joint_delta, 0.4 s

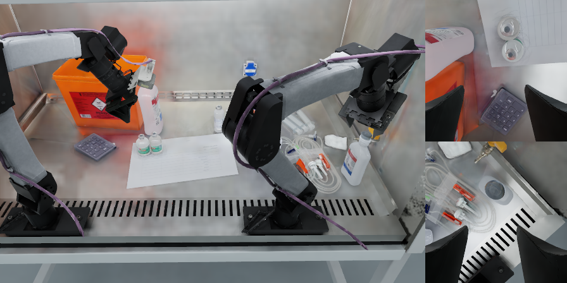R joints -63 54 61 -57 -12 -14, 129 -502 219, 46 -46 -76, -71 -71 0, 58. L joints -27 90 77 -55 21 62, 292 124 164, 15 -47 -87, -98 1 -17, 73. Camera -472 -128 681, 76 0 -64, 0 -100 -1

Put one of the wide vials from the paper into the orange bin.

R500500500500500500501 L488527451551534472499
